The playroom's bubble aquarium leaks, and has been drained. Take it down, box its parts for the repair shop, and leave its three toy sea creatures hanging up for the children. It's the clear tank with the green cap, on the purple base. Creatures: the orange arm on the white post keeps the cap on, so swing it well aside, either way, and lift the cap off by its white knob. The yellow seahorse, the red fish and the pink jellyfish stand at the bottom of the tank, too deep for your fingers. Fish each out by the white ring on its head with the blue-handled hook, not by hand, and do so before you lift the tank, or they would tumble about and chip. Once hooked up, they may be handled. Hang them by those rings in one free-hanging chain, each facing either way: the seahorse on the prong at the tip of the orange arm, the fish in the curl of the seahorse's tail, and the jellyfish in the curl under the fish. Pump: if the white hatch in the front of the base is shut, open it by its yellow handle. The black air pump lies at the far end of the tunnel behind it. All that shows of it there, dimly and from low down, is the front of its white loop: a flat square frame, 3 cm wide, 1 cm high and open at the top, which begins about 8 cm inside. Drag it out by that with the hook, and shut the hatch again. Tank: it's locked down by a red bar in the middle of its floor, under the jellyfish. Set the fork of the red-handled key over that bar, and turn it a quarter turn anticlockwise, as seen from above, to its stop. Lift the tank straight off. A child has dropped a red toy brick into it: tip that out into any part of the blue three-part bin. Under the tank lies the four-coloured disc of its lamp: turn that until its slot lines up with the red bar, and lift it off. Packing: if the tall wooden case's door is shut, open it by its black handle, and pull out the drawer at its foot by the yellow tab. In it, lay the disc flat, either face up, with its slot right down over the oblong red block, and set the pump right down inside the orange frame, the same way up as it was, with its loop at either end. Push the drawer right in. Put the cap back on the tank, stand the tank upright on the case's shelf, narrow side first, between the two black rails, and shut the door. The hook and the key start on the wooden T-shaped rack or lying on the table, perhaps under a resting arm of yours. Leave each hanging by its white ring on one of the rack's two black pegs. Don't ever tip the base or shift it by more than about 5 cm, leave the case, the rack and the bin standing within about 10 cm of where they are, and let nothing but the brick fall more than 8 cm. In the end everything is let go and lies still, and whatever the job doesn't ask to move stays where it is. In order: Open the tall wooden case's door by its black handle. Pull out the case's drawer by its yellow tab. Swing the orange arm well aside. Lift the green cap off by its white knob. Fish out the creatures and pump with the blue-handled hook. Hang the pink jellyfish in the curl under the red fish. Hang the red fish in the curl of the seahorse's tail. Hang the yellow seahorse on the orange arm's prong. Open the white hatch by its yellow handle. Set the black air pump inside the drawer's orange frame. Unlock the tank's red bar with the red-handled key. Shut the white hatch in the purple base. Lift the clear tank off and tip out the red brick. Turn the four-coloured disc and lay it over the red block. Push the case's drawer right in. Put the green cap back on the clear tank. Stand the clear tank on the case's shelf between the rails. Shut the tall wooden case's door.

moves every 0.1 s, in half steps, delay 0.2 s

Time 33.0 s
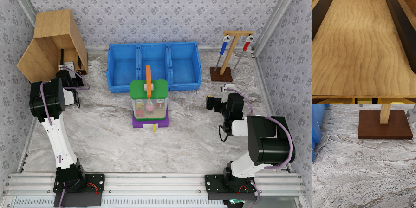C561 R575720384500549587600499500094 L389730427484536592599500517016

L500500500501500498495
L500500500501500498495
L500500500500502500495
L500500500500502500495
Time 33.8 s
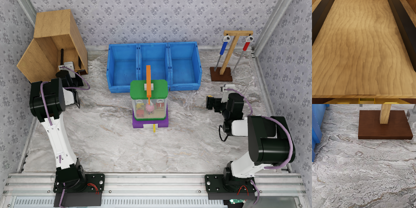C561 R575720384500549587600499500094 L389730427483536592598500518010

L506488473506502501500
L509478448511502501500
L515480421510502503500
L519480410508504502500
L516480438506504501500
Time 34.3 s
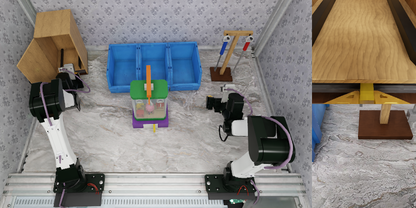C561 R575720384500549587600499500094 L390730423483534592598500518010

L516480438506504501500
L516480431506506501500
L514480442505506503500
L516482438503506502500
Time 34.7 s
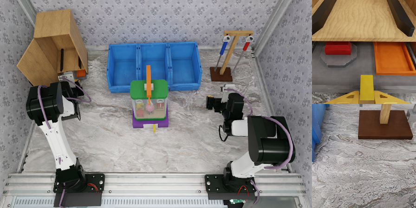C561 R575720384500549587600499500094 L392730412483533593598500519010

L518486432502506501500
L516486438502506501500
L516492443500506500500
L515498444497506501500
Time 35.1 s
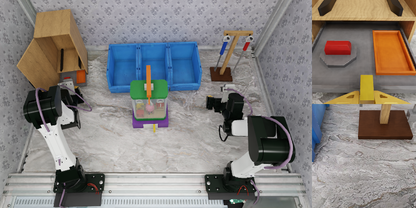C561 R575720384500549587600499500094 L394730401483534593598500518010

L513502457496504500500
L509504475496502500500
L506514485492502498520
L508522482486502497520
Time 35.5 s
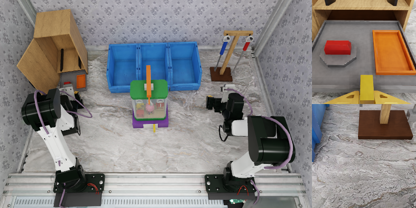C561 R575720384500549587600499500094 L395730395483534593598500518010

L510504462484502496512
L514480446486502497500
L513444448496504500500
L509418464508504502500
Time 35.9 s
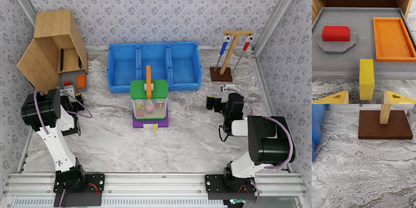C561 R575720384500549587600499500094 L396733392484541590598499518029

L502434485511502504500
L498462495508502502500
L499488497
L500492496
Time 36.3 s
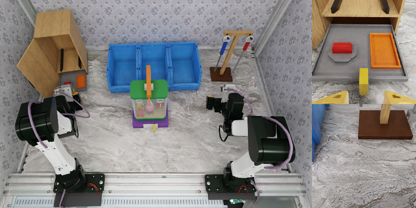C561 R575720384500549587600499500094 L397722388483537592598499518029

L499490497
L499490497
L499490497
L499488497
L499488497
L499488497
L499488497
L499488497
L499488497
L501488498
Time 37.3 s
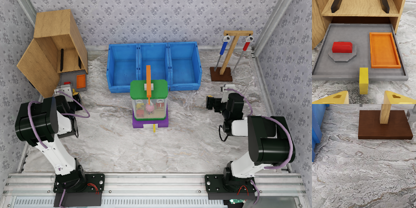C561 R575720384500549587600499500094 L397723388484537591598499518029

L501488498
L501488498
R484500480487494499500 L517496473494500503535
R468502459474488497500 L533504450485500503535
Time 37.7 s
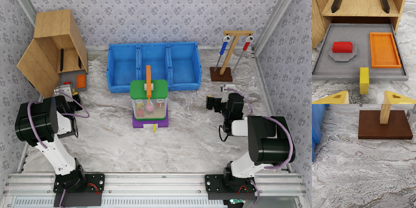C561 R575720384500549587600499500094 L397723388484537591598499518029

R467500456472488496500 L533508445483500502518
R459478459477484496500 L541502447485500503500
R457464462481482494500 L544498447486502504500
R454444460483480493500 L552492440486502504500
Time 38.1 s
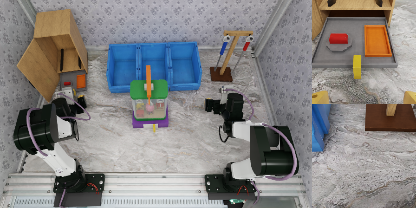C561 R571719379497555583600499504094 L400722383485541590599499517063

R462452470488484493500 L535492453491500504500
R466454467488486493500 L534494452489498503500
R464458462485486494500 L535500446486498504500
R457442458486484492500 L547494437486500504500
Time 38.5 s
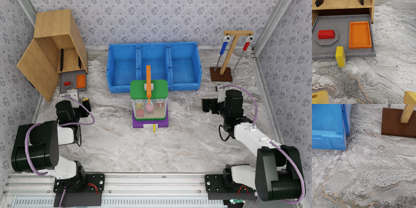C561 R565710375491558581599498512094 L408717376488543590599502513063

R470450472492488493500 L529498452489498503500
R474450472491490492460 L525500452489494503500
R476454466489490491460 L527502448486494504500
R467436461490488490460 L540490440491496504500
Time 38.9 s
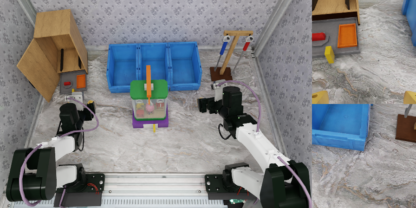C561 R558701371485560579598498520085 L415712371491542590600504508063

R451410456493482492460 L548454442500498504500
R441402451491480491460 L552436444504496505500
R428412448486476492474 L561426440508498502500
R423426445480474491491 L566412443514498499500
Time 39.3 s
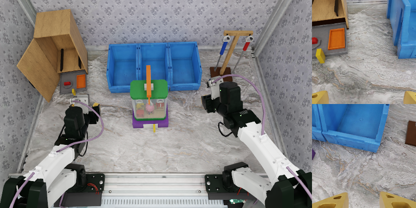C561 R550690367479562575595496530018 L425705364495540592600506503063

R432450450477478492500 L556426449515496497500
R441470458478482490500 L542444455515494494500
R449480460478484490500 L530452462515492494500
R466484467484490491500 L517458473513490493500
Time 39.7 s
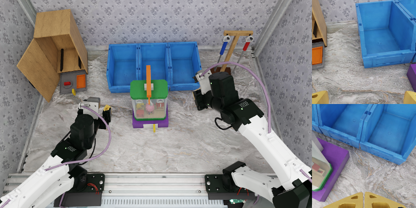C561 R535674361467565569589496546000 L441691355506530595600505492063

R459478470485488494500 L524452474519494487500
R450474470485484494500 L531448474521498482500
R435468468485480494500 L545446468524506477500
R455480475490486494500 L528454479522500478500
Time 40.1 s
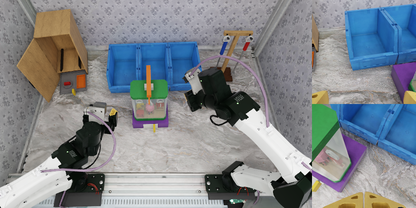C561 R526670357462570561583497555000 L449688349511526596599505488063

R456480473489484496500 L529462477522502478500
R451478473486482497500 L537474470522504480500
R432466471487476499500 L552480460524512481500
R446474474489482499500 L536482472519506486500
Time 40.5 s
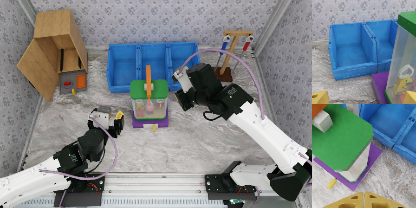C561 R517666354458573554577497563000 L457682344521516597598499479063

R460484473489484499500 L534488473519506487500
R472490477491488500500 L534490468516508488500
R471490482491488500500 L541500463514512492500
R473488483493490501500 L534498468514510492500
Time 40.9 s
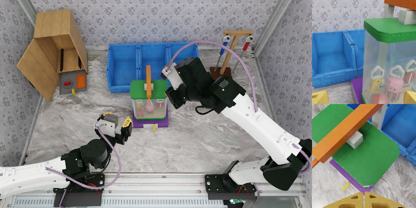C561 R508661352453574549571499570000 L466682339531507595595497469063

R479492484493492501500 L518492480512504491500
R489496487496494500500 L511496485508502493500
R498500492497498498500 L507498488507500495500
R500500496 L507506488505500498500
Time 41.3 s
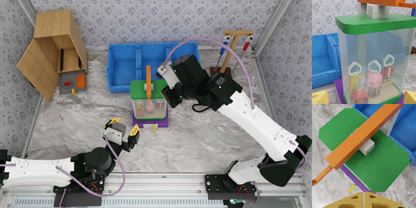C561 R505659352451574546569501572000 L473684334539502592592499461063

R501500498499500497500 L504514489503500502500
L503512490503500502500
R502500501 L500510491502500501500
L501502494
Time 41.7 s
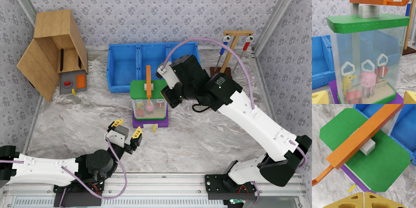C561 R505659352451574546569501573000 L476685332542501591591500458063

L502496497500500496500
L499494497
L499494497
L499494497
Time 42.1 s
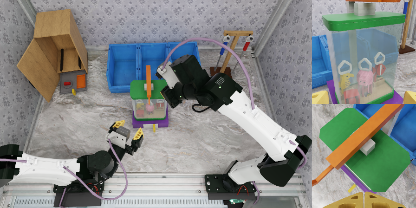C561 R505659352451574546569501573000 L477685331543501590590501457063

L499494497
L499494497
L499494497
L498496499
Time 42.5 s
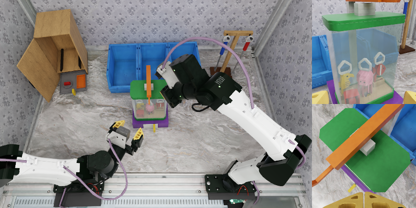C561 R505659352451574546569501573000 L477685331543501590590501457063

hold
hold
hold
hold
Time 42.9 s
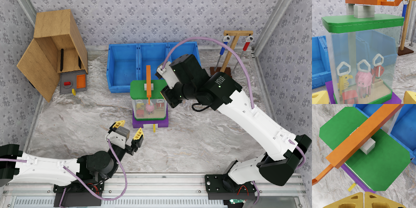C561 R505659351451575546569501573000 L477685331543500590590499457063

hold
hold
hold
R481516517503500502500
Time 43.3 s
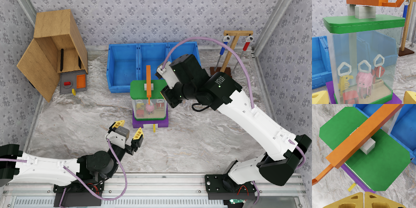C561 R505659351451575546569501573000 L477684331542500591591499458063

R464532535506502506500
R463532537506502506500
R461550537503506502500
R460556535500508500500
R441530527503508502500
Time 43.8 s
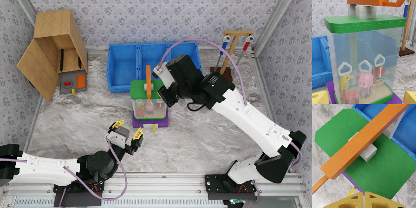C561 R502663354451575546569500573000 L476685331542500591591499458063

R425504515506508506500
R435482509509506509500
R431472509509506512500
R423482510506504510500
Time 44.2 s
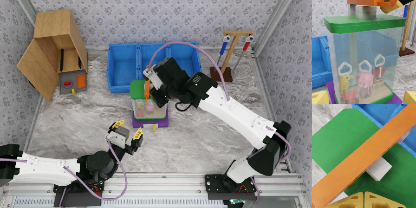C561 R494669357454577545569498572000 L476685331542500591591499458063

R412492515502502508500
R412502517498502503500
R421506522496502503500
R428510526496500500500
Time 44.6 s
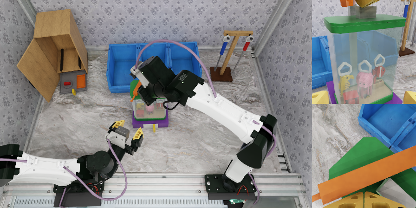C561 R484667359454575547569497572000 L476685331542500591591499458063

R437512535496500500500
R440512546495498502500
R450510552495498502500
R463508553496498503500
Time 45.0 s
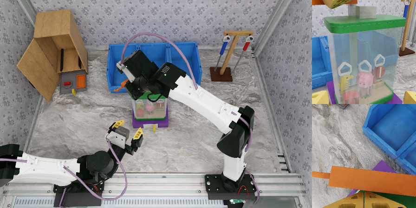C561 R474668364455577546569497573000 L476685331542500591591499458063

R476506551496498503500
R488508542
R488506537500498504500
R492508535
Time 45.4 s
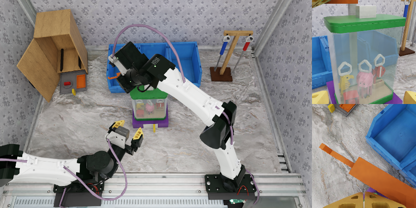C561 R467668370453577543567500574000 L476685331542500591591499458063

R491506536
R489506540503502504500
R492508539
R496512536503504502500
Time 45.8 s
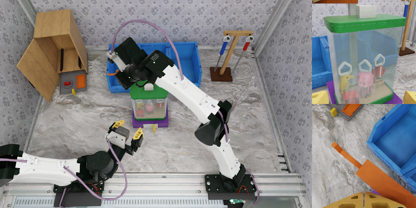C561 R465667373451576542566501575000 L476685331542500591591499458063

R498512533
R499514530502506501500
R498512529503508502500
R498512529503508502500
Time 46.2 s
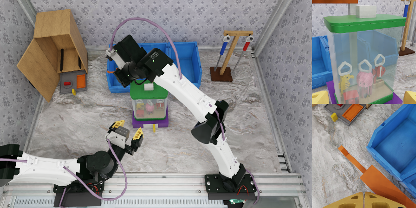C561 R464666375450575542565501576000 L476685331542500591591499458064

R499512527503508502500
R498512529503508502500
R498514529504508500500
R498512529504508500500
R499512527503508502500
R498512529503508502500
R499512527503508502500
R499512527504508500500
R499514527504508500500
R498514529504508500500
R499512527503508502500
R499512527503508502500
R492482507508506507500
R483448486512504511500
R487452465513490514540
R495458447511476518540
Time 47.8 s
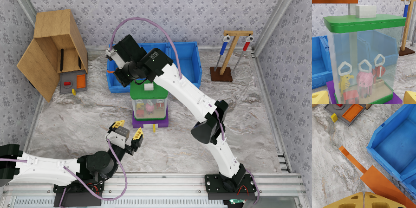C561 R464666375450575543566501575000 L476685331542500591591499458064

R519468433507466516530
R532450435512460520507
R539438439515458527500
R550444443515456527500
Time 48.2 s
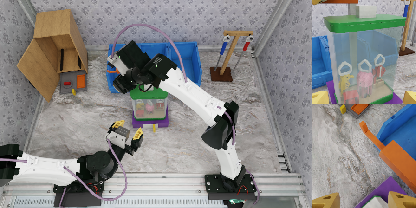C561 R466666367446575537558501581043 L476685331542500591591499458064

R541454463514464524500
R539464467512460523500
R538474464512454523500
R550488468511448522500
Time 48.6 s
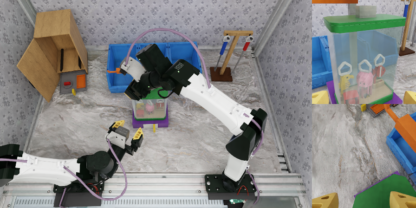C561 R475662358435570529542502591045 L476685331542500591591499458064

R557486477512446523500
R554494489509446521500
R551506492504450518500
R536512486500458512500
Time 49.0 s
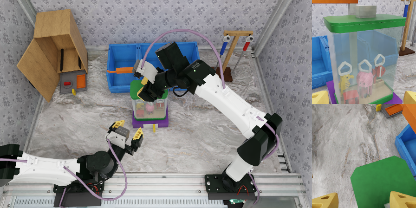C561 R485663357426566516524503597045 L476685331542500591591499458064

R527514488497464510500
R520514493495470509500
R519510504493476508500
R518500508496482507500
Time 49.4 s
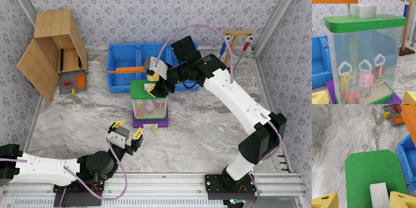C561 R491662359421561506507499600045 L476685331542500591591499458064

R511494497498484508500
R508498493496488507500
R507502495493490505500
R508504502493492505500
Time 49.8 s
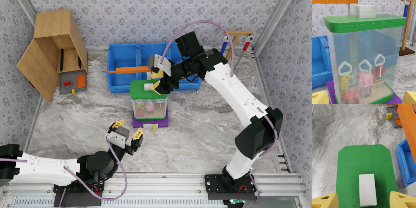C561 R494663362419559502501497600045 L476685331542500591591499458064

R510506506493494505500
R509506500491494504500
R505508496492496502500
R498508492492496502500
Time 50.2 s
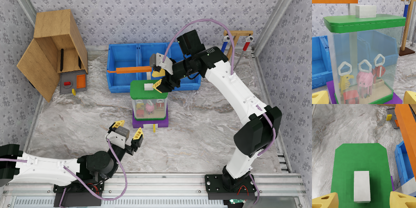C561 R495663364419558501499497600045 L476685331542500591591499458064

R499508490492498502500
R499508490492498502500
R499508490492498502500
R499508490492498502500
R499508490492498502500
R499508490492498502500
R499508490495498502500
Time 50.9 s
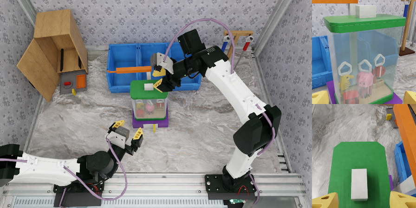C561 R496663365419558501499497600045 L476685331542500591591499458064

R499504493
R498502495
R500500496
R500500496
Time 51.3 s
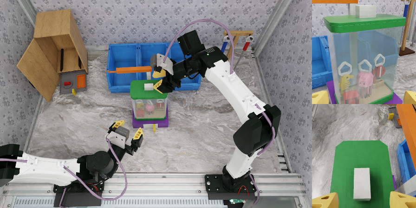C561 R496664364419558499498498600045 L476685331542500591591499458064

R500500496
R498500495
R498500495
R500500496
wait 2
R499498497
R492494507498516499500
R483488518498532495500
R477478521499544493500
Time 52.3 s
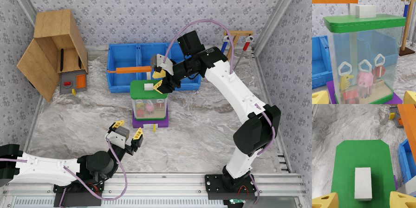C561 R496665364419558499498500600045 L476685331542500591591499458064

R471460518507548492500
R472442517509548496500
R477434521510550499500
R478436527510550499460
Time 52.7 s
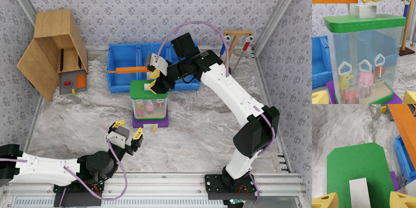C561 R491665364422563508513504599045 L476685331542500591591499458064

R477434528512550500460
R476446526509550496476
R474460526506550494500
R473480528503550490500
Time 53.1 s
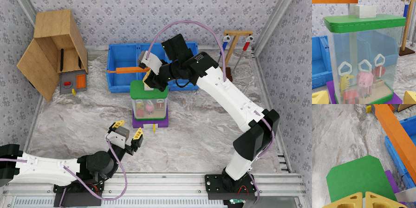C561 R486661364428566521531503595001 L476685331542500591591499458064

R472504530496550486500
R469526531493550484500
R465532533494550485500
R461540533495546484500
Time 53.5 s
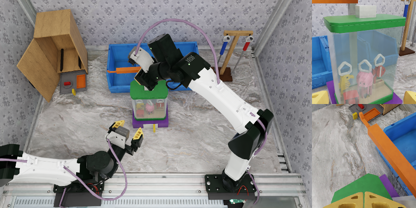C561 R479658365436569534549503587000 L476685331542500591591499458064

R456544533497542485500
R474530529500534488500
R478526531501526489500
R480514535503522490500
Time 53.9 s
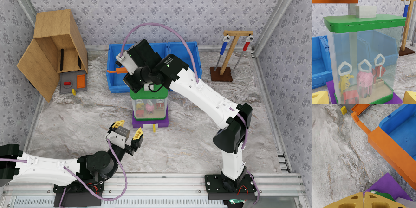C561 R470667368446575539561503579000 L476685331542500591591499458064

R475506536505518491500
R483506534506514494500
R496506532506512494500
R504498534506510497500
